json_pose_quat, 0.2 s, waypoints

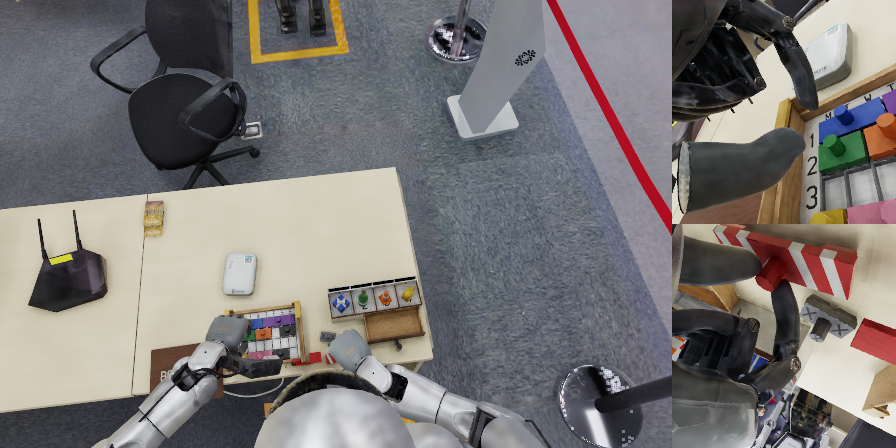R 313 -19 27, 14 -16 -98, 57 82 -5, 10, tips -37 153 33, -9 160 82, -19 120 31, -40 123 35, -59 115 34. L 355 221 85, 6 3 -100, -97 25 -5, 20, tips 44 -120 84, 40 -148 118, 16 -111 61, -1 -116 67, -23 -112 66. Camera 35 -6 1305, 46 -1 -89, -6 -100 -2
{"right": {"position": [0.313, -0.019, 0.027], "rotation": [0.090, 0.295, 0.950, -0.054], "gripper": 0.010, "thumb": [-0.037, 0.153, 0.033], "index": [-0.009, 0.160, 0.082], "middle": [-0.019, 0.120, 0.031], "ring": [-0.040, 0.123, 0.035], "little": [-0.059, 0.115, 0.034]}, "left": {"position": [0.355, 0.221, 0.085], "rotation": [0.033, -0.611, 0.791, -0.005], "gripper": 0.020, "thumb": [0.044, -0.120, 0.084], "index": [0.040, -0.148, 0.118], "middle": [0.016, -0.111, 0.061], "ring": [-0.001, -0.116, 0.067], "little": [-0.023, -0.112, 0.066]}}

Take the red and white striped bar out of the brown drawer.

{"right": {"position": [0.317, -0.021, 0.021], "rotation": [0.094, 0.297, 0.949, -0.055], "gripper": 0.006}, "left": {"position": [0.355, 0.221, 0.084], "rotation": [0.036, -0.607, 0.794, -0.004], "gripper": 0.024, "thumb": [0.045, -0.120, 0.083], "index": [0.040, -0.147, 0.118]}}
